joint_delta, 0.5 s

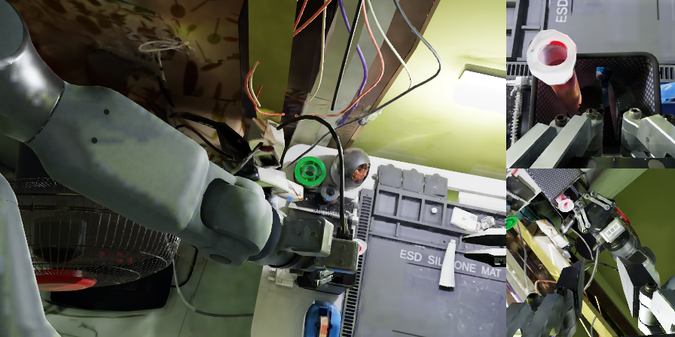R joints -125 -36 37 91 -75 -19 77, 326 -185 221, -17 95 -27, -81 2 59, 30. L joints 145 58 -70 -122 -75 14 -10, 288 -45 67, 9 -57 -82, -100 -8 -5, 7. Camera 102 56 974, 33 8 -94, 24 -97 0

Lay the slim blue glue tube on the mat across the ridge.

R500500500500500500500499 L478488498483491508508496
